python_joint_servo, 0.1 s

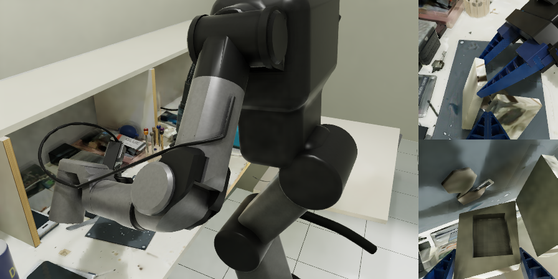R joints -52 -24 100 -84 37 37 -137, 346 129 70, 55 65 -52, -50 76 42, 56. L joints 2 43 -5 -92 -79 -64 -2, 310 202 121, 29 -78 -55, -94 -35 1, 0. Camera -274 761 702, 44 -76 -48, -86 -50 2
right.servo_j([-0.902, -0.413, 1.743, -1.458, 0.649, 0.648, -2.393])
right.gripper.move(0.056)
left.servo_j([0.043, 0.752, -0.079, -1.599, -1.384, -1.114, -0.035])
left.gripper.move(0.000)

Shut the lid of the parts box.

right.servo_j([-0.925, -0.407, 1.762, -1.462, 0.642, 0.656, -2.430])
right.gripper.move(0.015)
left.servo_j([0.032, 0.760, -0.079, -1.581, -1.379, -1.127, -0.026])
